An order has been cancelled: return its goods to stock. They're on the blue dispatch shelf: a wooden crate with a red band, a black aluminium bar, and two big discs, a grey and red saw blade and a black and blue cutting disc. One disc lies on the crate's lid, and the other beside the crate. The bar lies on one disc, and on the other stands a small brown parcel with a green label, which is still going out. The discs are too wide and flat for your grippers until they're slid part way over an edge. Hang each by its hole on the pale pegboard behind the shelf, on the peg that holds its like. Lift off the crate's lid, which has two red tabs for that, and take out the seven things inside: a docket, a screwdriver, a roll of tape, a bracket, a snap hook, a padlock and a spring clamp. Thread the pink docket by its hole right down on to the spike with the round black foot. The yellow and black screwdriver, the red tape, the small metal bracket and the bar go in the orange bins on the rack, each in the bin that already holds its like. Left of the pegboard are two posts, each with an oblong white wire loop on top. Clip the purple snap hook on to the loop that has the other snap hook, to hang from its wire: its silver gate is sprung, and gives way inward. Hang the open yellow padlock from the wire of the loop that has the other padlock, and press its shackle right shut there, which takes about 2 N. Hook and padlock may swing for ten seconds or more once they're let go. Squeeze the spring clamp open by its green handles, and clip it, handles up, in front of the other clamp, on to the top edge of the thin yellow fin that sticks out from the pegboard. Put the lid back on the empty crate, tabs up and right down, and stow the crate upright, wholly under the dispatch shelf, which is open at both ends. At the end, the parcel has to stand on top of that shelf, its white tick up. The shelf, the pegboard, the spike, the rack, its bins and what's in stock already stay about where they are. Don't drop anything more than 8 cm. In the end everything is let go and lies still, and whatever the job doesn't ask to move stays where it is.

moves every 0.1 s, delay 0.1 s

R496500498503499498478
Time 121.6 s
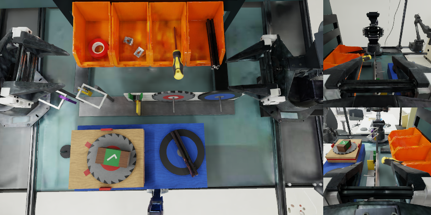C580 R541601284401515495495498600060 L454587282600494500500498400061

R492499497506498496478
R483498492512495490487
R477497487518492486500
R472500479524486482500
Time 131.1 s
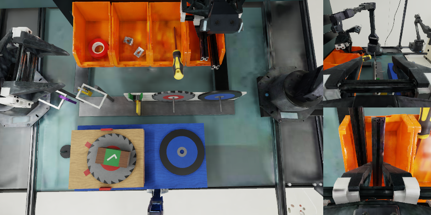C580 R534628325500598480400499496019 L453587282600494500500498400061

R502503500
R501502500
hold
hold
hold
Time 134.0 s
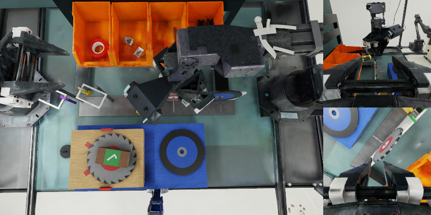C580 R514618273505600493438508578025 L453587282600494500500498400061

R470515429504531503500
R470516430504531504500
R472518436503528505500
R475519439502526506500
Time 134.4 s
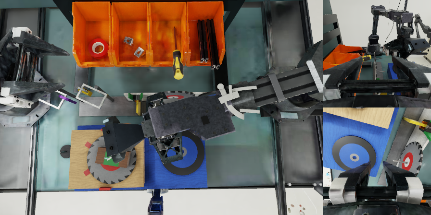C580 R503626249503600499475502597025 L453587282600494500500498400061

R483519459502516505500
R491518477501507504500
R493510492500503504500
R495505497500501503500
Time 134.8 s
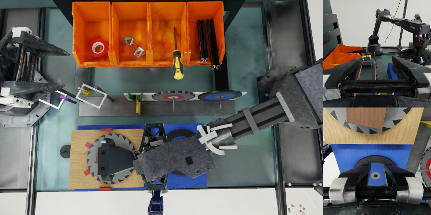C580 R499636237501600501494499600025 L453587282600494500500498400061

R498501498
R498498498
R498495498
R498495498
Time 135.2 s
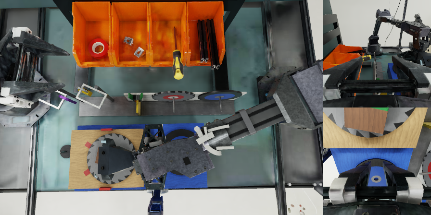C580 R498638237502600501494499600025 L453587282600494500500498400061

R498494498500500503500
R499494498
R499494498
R500493497
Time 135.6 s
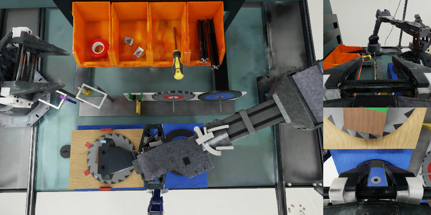C580 R498638237501600502494499600025 L453587282600494500500498400061

R500494498
R500494498
R500495500
R500497500
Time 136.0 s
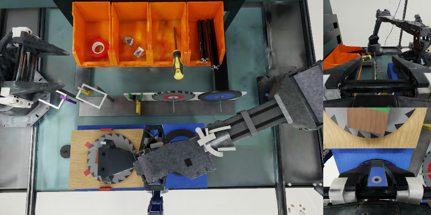C580 R498637236499600501494499600025 L453587282600494500500498400061

hold
hold
hold
R500503500500500500525
R499504500500500500525
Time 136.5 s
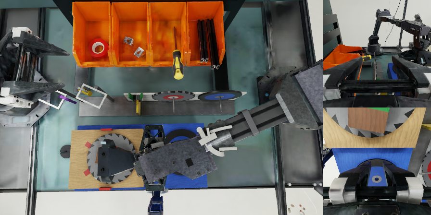C580 R498637236499600501494499600035 L453587282600494500500498400061

R498512500500501500514
R498519499
R498526500
R499530500
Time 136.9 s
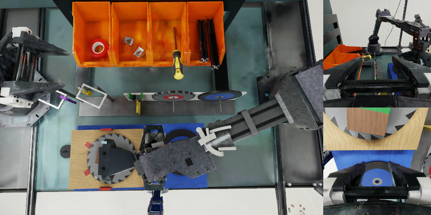C580 R497639236497600500495499600049 L453587282600494500500498400061

R501530501
R503526501
R510519500
R516514500
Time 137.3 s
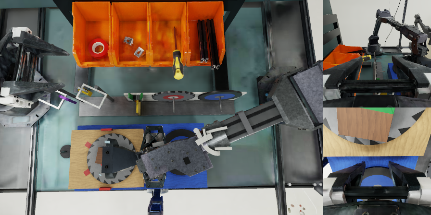C580 R498646236498600501495499600049 L453587282600494500500498400061

R518508500
R519503500
R520504500
R520504500
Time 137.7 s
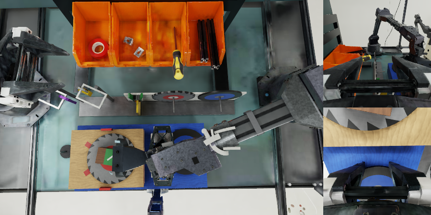C580 R504647236499600501495499600049 L453587282600494500500498400061

R518504500
R515503500
R511503499
R508503500
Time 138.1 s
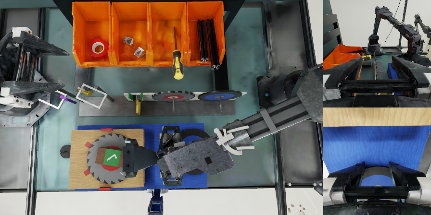C580 R509647236499600501495499600049 L453587282600494500500498400061

R505504500
R503504500
R501504500
R501503500
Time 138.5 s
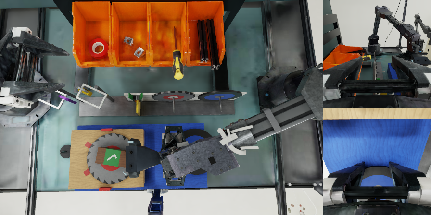C580 R510647236498600501495499600049 L453587282600494500500498400061

R501503500
R501504500
R501503500
R501503500
R501503500
R501503500
R501503500
R501503500
R500502500
R501502500
R500503500
R501502500
R498497499499500500477
R496493498499500501477
R496484500500499501486
R495475502
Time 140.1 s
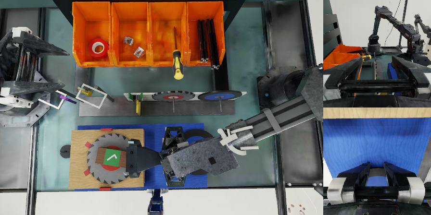C580 R511647236499600501495499600027 L453587282600494500500498400061

R521471507
R546469512499500502500
R561468513502500501500
R564470512505500500500
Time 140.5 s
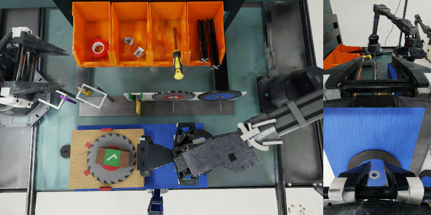C580 R524639239500600502495498600027 L453587282600494500500498400061

R550477508522499497500
R535483503537498495500
R522488499551494498500
R513489498559491502500
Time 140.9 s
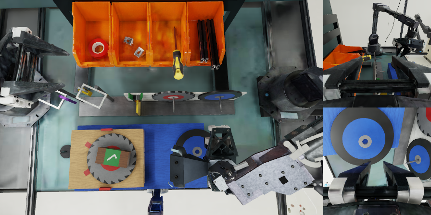C580 R539635241505595532493468594027 L453587282600494500500498400061

R510491500561485509500
R509493503560479514500
R508495503554470520500
R508497504550464522500
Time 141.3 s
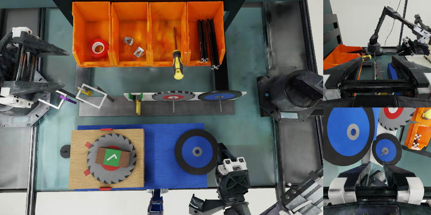C580 R544635242483549585484413547027 L453587282600494500500498400061

R507499503540455523500
R507501503534450522500
R506504503524443519500
R507506503517439514500
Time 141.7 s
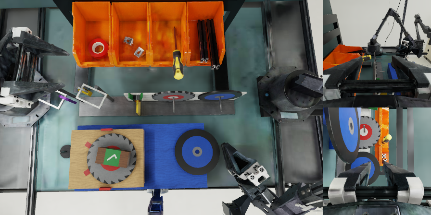C580 R548637244431497572500400496027 L453587282600494500500498400061

R509512505509437505500
R511516506504436499500
R510520508500441491500
R506514507501464491500
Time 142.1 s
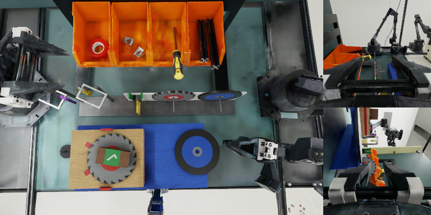C580 R552642245401488492513401496027 L453587282600494500500498400061

R503507506502486495500
R501501503502496499500
R501500504
R500499505
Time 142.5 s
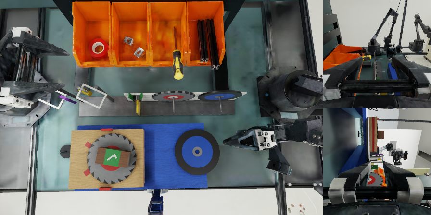C580 R553644245402493479508400496027 L453587282600494500500498400061

R500499506
R500499504
R499500503
R499500502
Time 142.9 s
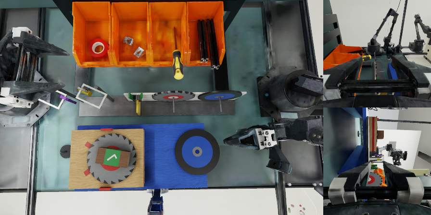C580 R553644246402493479508400495027 L453587282600494500500498400061

hold
hold
hold
R499502500500499499500
R498504500500497498500
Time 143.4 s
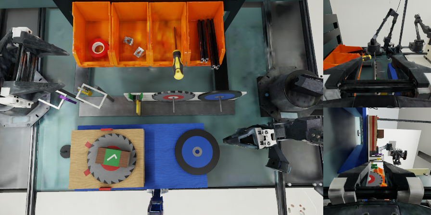C580 R552644247402493479508400495027 L453587282600494500500498400061

R494510497499493496500
R492515495498491495500
R485511491497492496500
R481506488497493497500
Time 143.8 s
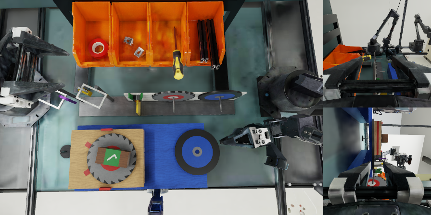C580 R550648246404497472504400497027 L453587282600494500500498400061

R479502488498496499500
R479499488
R484498489
R489497492
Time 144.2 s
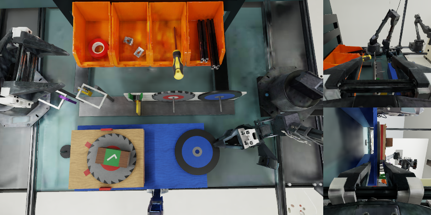C580 R543650244405500469501400498027 L453587282600494500500498400061

R494497494
R496496495
R497496496
R498496496
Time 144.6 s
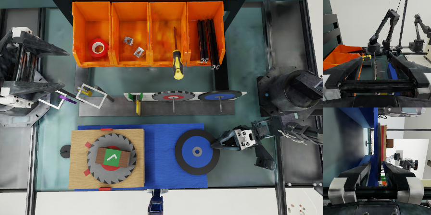C580 R542650243405500468501400498027 L453587282600494500500498400061

R498496496
R498496496
R498496497
R499498498
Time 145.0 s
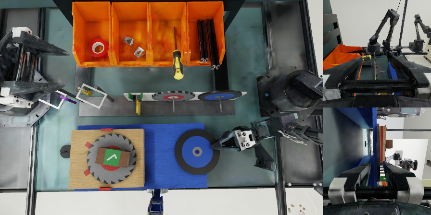C580 R542650242405499468502400499027 L453587282600494500500498400061

R499499499
hold
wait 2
R500500500500500500474
R500500500500500500474
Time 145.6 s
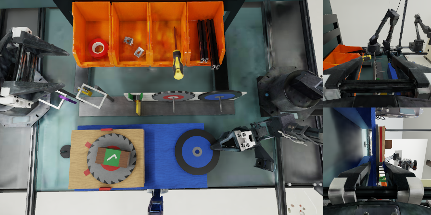C580 R542649242405498468502400499013 L453587282600494500500498400061

R500500500500500500487
hold
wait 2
R501497502501500500497
R503496503
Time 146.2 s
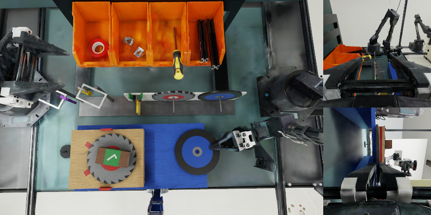C580 R541649242405498468502400499004 L453587282600494500500498400061

R505490503
R507485504
R509479505498502496497
R510476504495504494497
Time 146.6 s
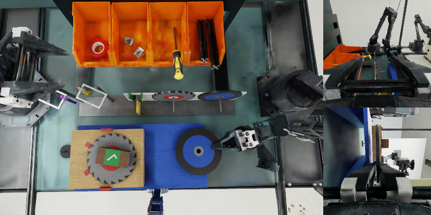C580 R542643243405498470502400500004 L453587282600494500500498400061

R509474505486511486497
R507474507479517481497
R508476509471523474497
R507477510467526471497
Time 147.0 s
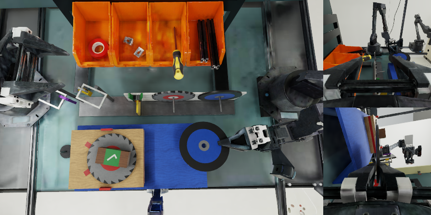C580 R544634246402510485488402518004 L453587282600494500500498400061

R508478509464527469497
R508478508463528469497
R508476506463528469497
R506475507464529469497
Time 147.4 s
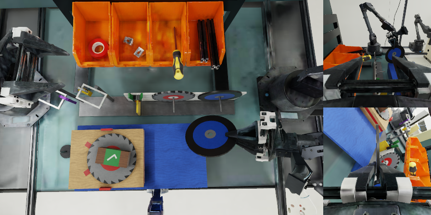C580 R548624251413549509469432566004 L453587282600494500500498400061

R505474507464529470497
R505472506464529471497
R505473506467527474497
R506476507469524476497
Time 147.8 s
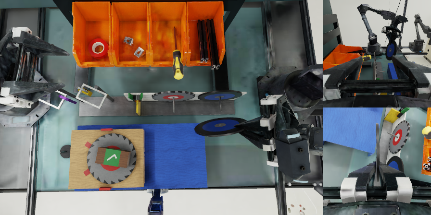C580 R550615256442581509483476596004 L453587282600494500500498400061

R509488514479516483497
R512499520487509490497
R511510517494503496497
R509517515497501498497
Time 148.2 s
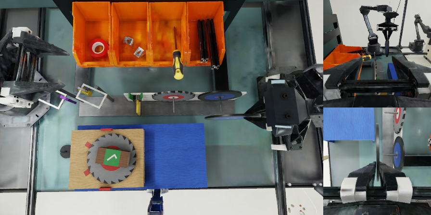C580 R554612262457590501496497600004 L453587282600494500500498400061

R503525507
R498530502501499499497
R495531498
R495530497
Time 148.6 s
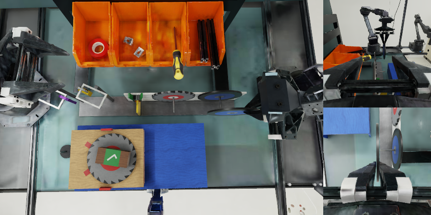C580 R557622266459591500497498600004 L453587282600494500500498400061

R494528497
R494527498500499501497
R494524497
R493521497500499502497
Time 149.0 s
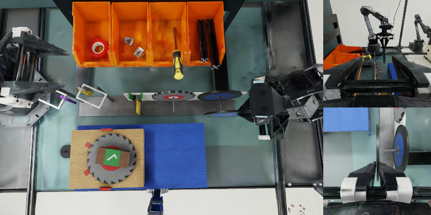C580 R557631266458591500496498600004 L453587282600494500500498400061

R494515497
R494509497500500502497
R495505497
R495503497
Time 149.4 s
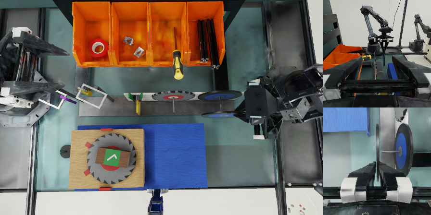C580 R556634266456590500498499600004 L453587282600494500500498400061

R495502497
R496502497
R496502497
R497501497
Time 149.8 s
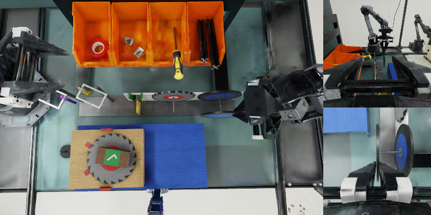C580 R556635266456590500497498600004 L453587282600494500500498400061

R497500498
R499499498
R499498498
R499498498
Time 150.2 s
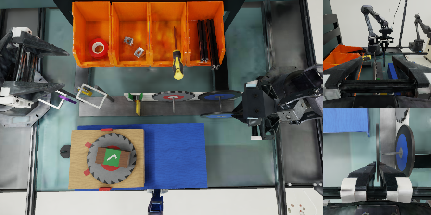C580 R555635265456590500497498600004 L453587282600494500500498400061

R499499499
R499499499
R499498499
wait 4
R500501503500500499497
R501502505500500498497
R500503508
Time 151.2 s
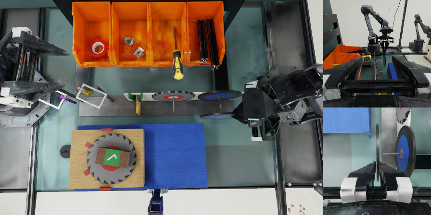C580 R555635265457590499495498600004 L453587282600494500500498400061

R500503510500501497497
R500502508
R500502505
R500501502
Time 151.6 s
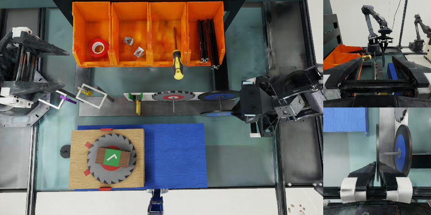C580 R555636267459591500496499600004 L453587282600494500500498400061

hold
R500501502
R500501502
hold
hold
